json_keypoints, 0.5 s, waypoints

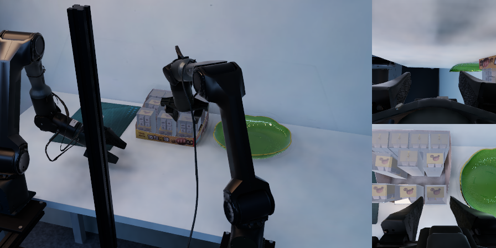R 427 -44 97, 41 0 -91, 1 -100 1, 59. L 240 114 65, 7 -90 -43, 100 9 -3, 71. Camera -732 -358 803, 82 23 -52, 26 -96 0
{"right": {"points": [378.0, -43.6, 206.5, 427.0, -4.7, 96.9, 427.8, -83.4, 97.6]}, "left": {"points": [231.7, 221.5, 117.1, 285.4, 117.8, 64.0, 195.0, 109.5, 66.5]}}

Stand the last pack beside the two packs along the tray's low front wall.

{"right": {"points": [342.8, -62.4, 252.6, 391.5, -22.3, 143.1, 392.5, -101.0, 143.1]}, "left": {"points": [231.2, 220.5, 121.2, 284.4, 115.2, 70.5, 193.2, 108.3, 71.8]}}
